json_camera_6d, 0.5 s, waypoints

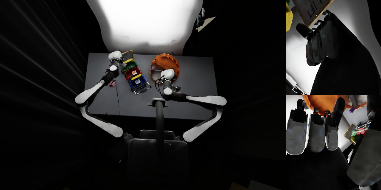R 193 -99 1092, -3 19 98, -10 98 -19, 40, tips 30 108 76, 33 42 82, 25 75 10, 40 75 -2, 55 74 -17. L -154 -262 1161, 75 -10 65, -37 -88 30, 35, tips 34 -104 70, 35 -44 72, 16 -73 11, 30 -72 -4, 44 -72 -18. Camera 1192, 2 -31 -95
{"right": {"position": [0.193, -0.099, 1.092], "rotation": [0.995, 0.102, 0.010, -0.098, 0.976, -0.194], "gripper": 0.040, "thumb": [0.030, 0.108, 0.076], "index": [0.033, 0.042, 0.082], "middle": [0.025, 0.075, 0.010], "ring": [0.040, 0.075, -0.002], "little": [0.055, 0.074, -0.017]}, "left": {"position": [-0.154, -0.262, 1.161], "rotation": [-0.542, 0.464, 0.701, -0.370, -0.880, 0.297], "gripper": 0.035, "thumb": [0.034, -0.104, 0.070], "index": [0.035, -0.044, 0.072], "middle": [0.016, -0.073, 0.011], "ring": [0.030, -0.072, -0.004], "little": [0.044, -0.072, -0.018]}}

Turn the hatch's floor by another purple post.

{"right": {"position": [0.242, -0.108, 1.174], "rotation": [0.913, 0.050, -0.405, -0.189, 0.932, -0.310], "gripper": 0.029, "thumb": [0.031, 0.104, 0.075], "index": [0.033, 0.045, 0.081], "middle": [0.025, 0.075, 0.010], "ring": [0.040, 0.075, -0.002], "little": [0.055, 0.074, -0.017]}, "left": {"position": [-0.122, -0.211, 1.145], "rotation": [-0.873, 0.295, 0.388, -0.062, -0.857, 0.511], "gripper": 0.040, "thumb": [0.034, -0.104, 0.070], "index": [0.035, -0.044, 0.072], "middle": [0.016, -0.073, 0.011], "ring": [0.030, -0.072, -0.004], "little": [0.044, -0.072, -0.018]}}
